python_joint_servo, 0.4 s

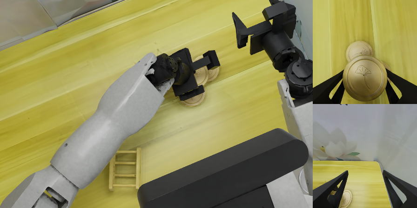R joints 28 -8 -10 136 -9 -39 3, 446 -291 256, 94 0 -34, 1 -100 2, 89. L joints 29 23 -68 -97 -7 47 50, 399 -141 31, -5 -48 -88, -100 8 1, 79. Camera 167 64 1249, 16 -7 -98, -38 -92 0
right.servo_j([0.489, -0.132, -0.175, 2.378, -0.165, -0.680, 0.054])
right.gripper.move(0.089)
left.servo_j([0.509, 0.402, -1.180, -1.684, -0.130, 0.824, 0.881])
left.gripper.move(0.079)

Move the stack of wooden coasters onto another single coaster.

left.servo_j([0.504, 0.400, -1.172, -1.697, -0.129, 0.821, 0.870])
left.gripper.move(0.068)
